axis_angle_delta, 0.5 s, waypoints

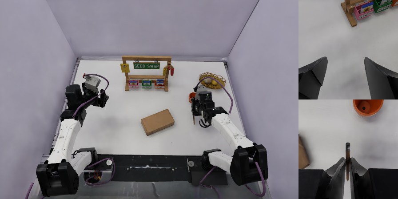R 285 -252 103, 63 8 -78, 11 -99 -1, 6. L 320 268 200, 82 -37 -43, -41 -91 0, 71. Camera -149 10 974, 50 0 -87, 1 -100 1

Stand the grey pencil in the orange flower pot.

right position: 4.6 -2.9 5.3; rotation: 0.07 -0.99 -0.10 25.2; gripper: 0.0
left position: 0.0 0.0 0.0; rotation: -0.98 0.01 -0.21 0.1; gripper: 7.2
